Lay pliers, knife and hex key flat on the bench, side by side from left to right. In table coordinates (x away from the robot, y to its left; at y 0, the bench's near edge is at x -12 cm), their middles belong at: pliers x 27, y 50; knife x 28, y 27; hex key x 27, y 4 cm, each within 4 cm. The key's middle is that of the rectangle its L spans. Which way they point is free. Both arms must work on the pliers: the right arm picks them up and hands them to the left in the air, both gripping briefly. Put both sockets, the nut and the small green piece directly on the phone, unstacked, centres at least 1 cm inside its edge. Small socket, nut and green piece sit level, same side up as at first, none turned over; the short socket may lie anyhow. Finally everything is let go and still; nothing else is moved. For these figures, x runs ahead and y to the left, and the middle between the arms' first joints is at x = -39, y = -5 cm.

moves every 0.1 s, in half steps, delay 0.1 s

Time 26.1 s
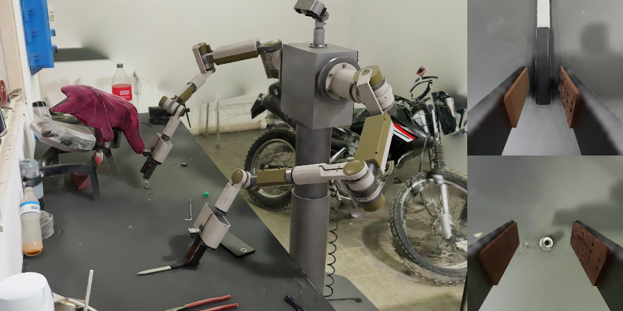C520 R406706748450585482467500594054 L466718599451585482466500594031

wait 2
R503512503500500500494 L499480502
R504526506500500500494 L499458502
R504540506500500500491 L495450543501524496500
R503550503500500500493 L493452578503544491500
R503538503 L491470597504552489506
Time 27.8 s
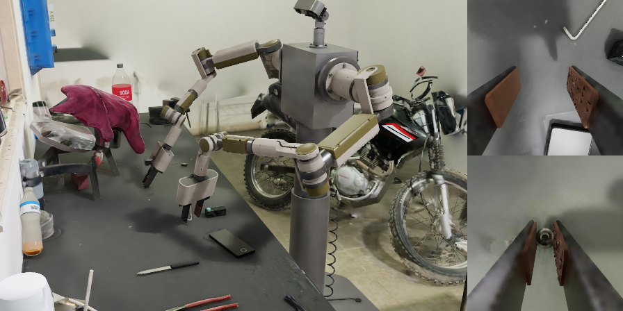C520 R407717750450585482466500594016 L462710660481596522577500564050

L492500612490558492500
L493500610491556495500
L492498605491554497500
L494498581492540499500
L496498558496526501500
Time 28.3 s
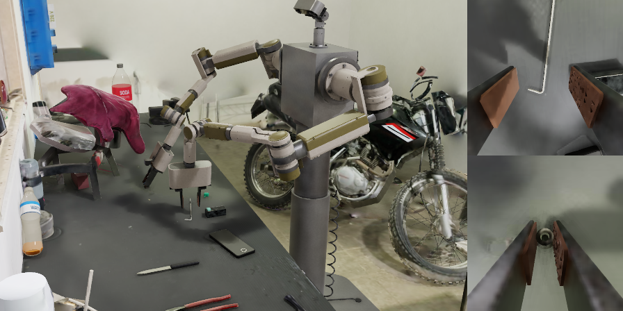C520 R407717750450585482466500594016 L460710686497598519598500518054

L499500527498512499500
L499500508
hold
hold
hold
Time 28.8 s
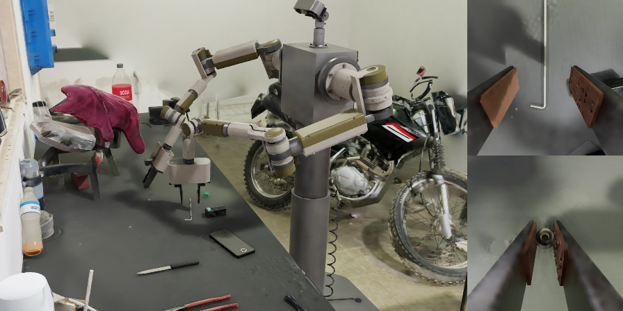C520 R407717750450585482466500594016 L460710691498599517599500510054

L500522500500502500476
L501542503500502500476
L503550503500500500487
L501550503500500500494
L502530501
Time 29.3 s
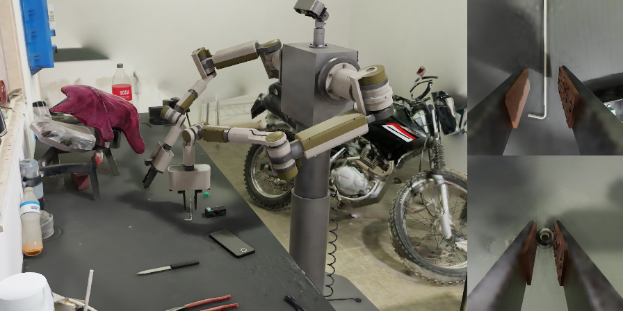C520 R407717750450585482466500594016 L460718691498599517600500510029

L503508503
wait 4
L500502500
L500504500
L500504500
L500504500
L500504500
hold
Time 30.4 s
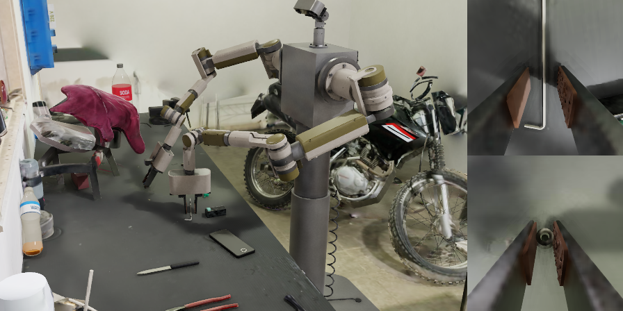C520 R407717750450585482466500594016 L460721691498599517600500510028

hold
hold
L500498500
L501496498
hold
L500500500500500500472
L500500500500500500472
L500500500500500500492
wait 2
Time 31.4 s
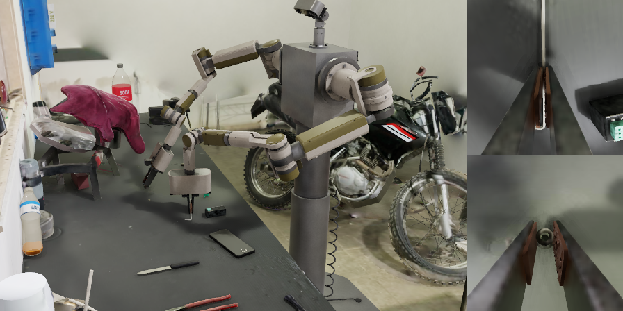C520 R407717750450585482466500594016 L460721691498599517600500510003

hold
L500482500
L500464500
L494452492500490500499
L490446486500480500499
R500480500 L480464472500464500499
R500460500 L474484461500450500499
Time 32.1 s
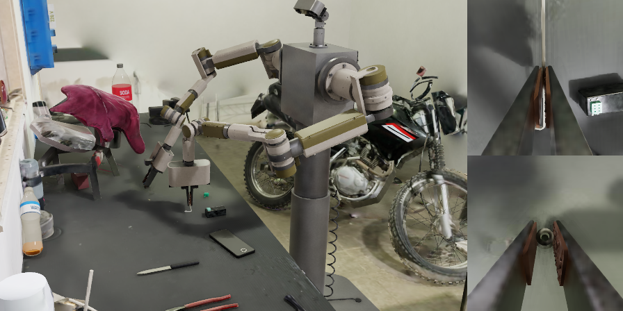C520 R407717749450585482466500594016 L459711690497599517598500521003

R511446481500496500490 L474494455500446500499
R524440464500492500490 L473496456500446500499
R550460431498486499490 L474496455500444500499
R570482404500482500490 L474498455500444500499
R581494391500478500490 L472500454500444500499
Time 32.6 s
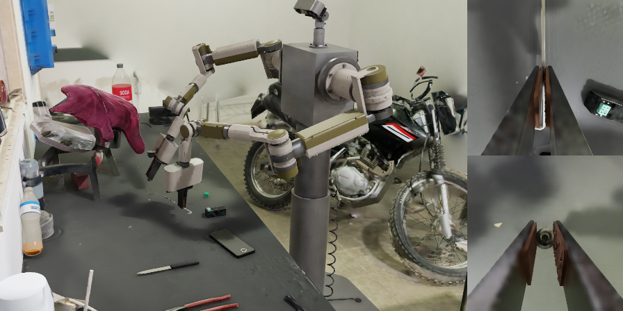C520 R415705739452585479460500592016 L452709678489599513574499567003

R580498390497476501490 L471500456498442499499
R581500391498478499490 L472500454497442501499
R583500392500478500490 L473500456499444502499
R584498390500478500490 L475502457500444500499
R583500392500478500490 L473504456500444500499
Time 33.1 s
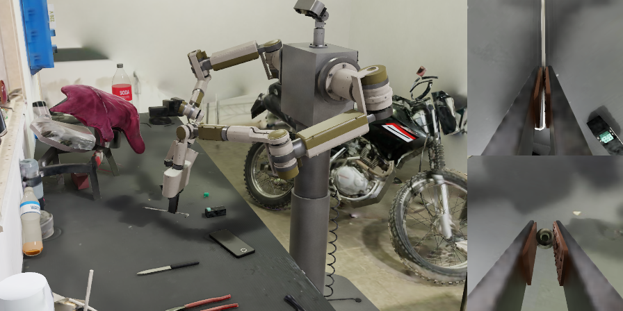C520 R436705711457585469443501582016 L444709667484599505528500596003

R581500391500478500490 L472506458500446500499
R583500392500478500490 L474508459500448500499
R583498392500476500490 L477512464500450500499
R583498392500476500490 L479518465500454500499
R583500392498478499490 L485532478500468500499
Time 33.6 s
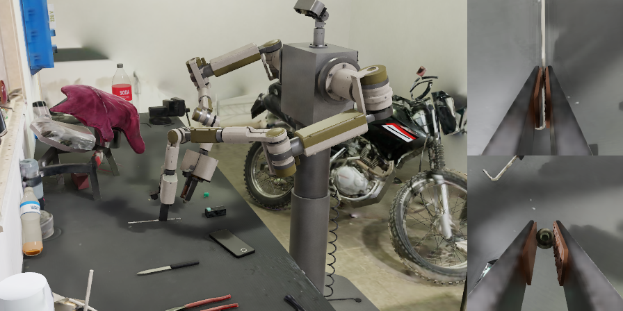C520 R456705684464585461427500568016 L437711655483599497478500598003

R585500392498478499490 L491546488500482500499
R585500392500478500490 L499538497500492500499
R585498392500478500490 L502526501
R583502394500480500490 L500512500500500500516
R581508397500480500490 L500502500500500500516
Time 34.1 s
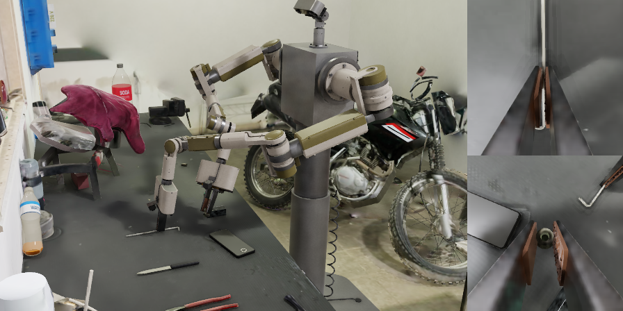C520 R477705656472585455415500553016 L436719653484599494466500594007

R566524422501484498490 L500500500500500500506
R547538445501488498490
R527536471500494500490
R509528493
R502514501
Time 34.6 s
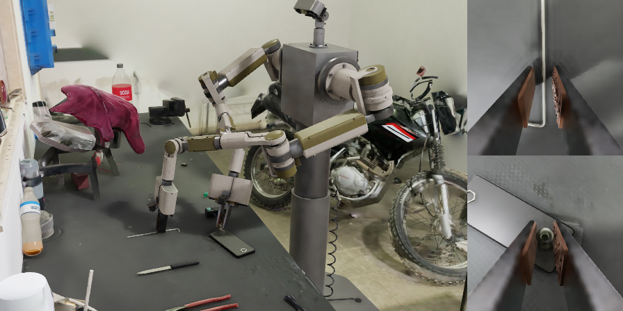C520 R489712641477585452410500543015 L436720653484599494466500594018

R500504500
hold
hold
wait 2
R500500500500500500515
R500500500500500500515
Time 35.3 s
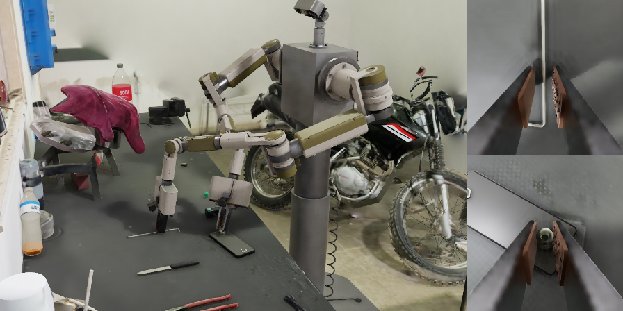C520 R489713641477585452410500543019 L436720653484599494466500594018

R500498500500500500508
hold
R499478504
R498458506
R485456548503498499500
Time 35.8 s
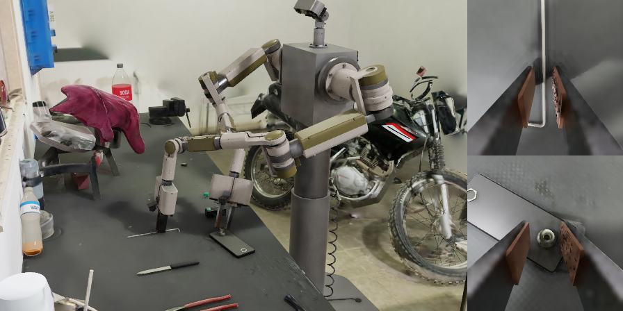C520 R490710641478585452410500543030 L436720653484599494466500594018

R472460590505498498500
R459478615508500496500 L501480503
R457492621508498496500 L501460503
R457498625508498496506 L513452530499524502500
R459500626508500496506 L525452556499544504500
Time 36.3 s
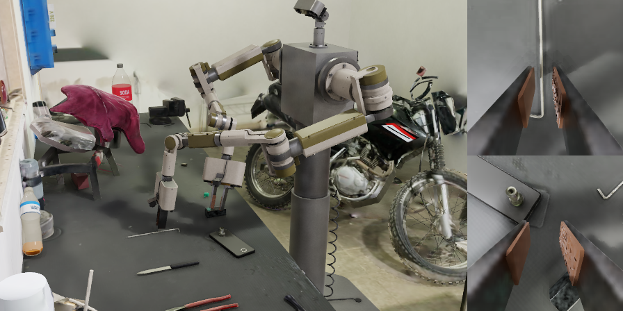C520 R484704666482588456409501540032 L436715654484599495469500595018

R459502626507500498500 L532468571501552504508
R459502628508498496500 L536484577500556506508
R459502628508498496505 L539494575500558506508
R457502627510500497505 L538498577501558504505
R459502626510500497500 L538500577501556504506
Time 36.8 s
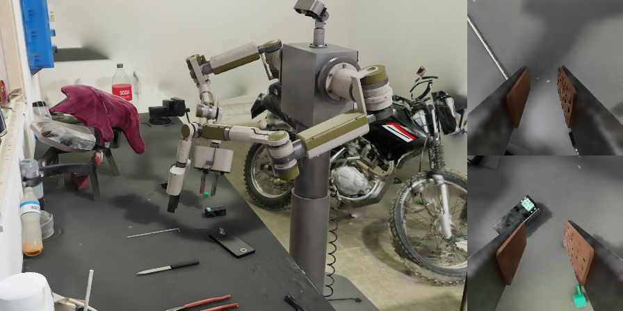C520 R474704698485591462408501538040 L446708674479598504520500598029

R461500626508498496500 L538500577502556505505
R461500626508498496505 L539500580503556503506
R461502628508500496504 L540502578503556503505
R461502628507500498500 L538500579503556503506
R461500626509500499500 L539500580503556503505
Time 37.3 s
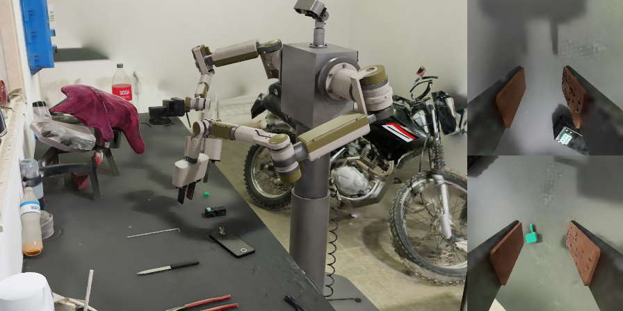C520 R465705731489594469407501536045 L455709694481597517567501574040

R461500626510500497505 L539500582506556502506
R461500626508500496505 L539500580506556502505
R463502627508500496500 L539500580506556502507
R463502627510500497500 L541500581504556501505
R463500627510500497500 L538498577504554499506
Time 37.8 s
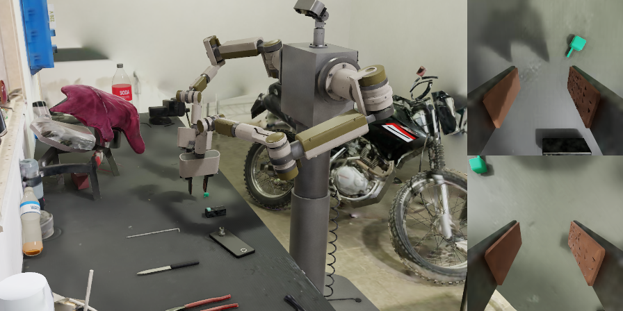C520 R455705763492597476406501533049 L466709715491595529596500528052

R463500627508500496500 L537498575504552499500
R463500627508500496507 L525500556504538499500
R463500627510500497507 L517500540504524499500
R465504621507500498500 L508500518502512501500
R465508615507500498500 L502500505
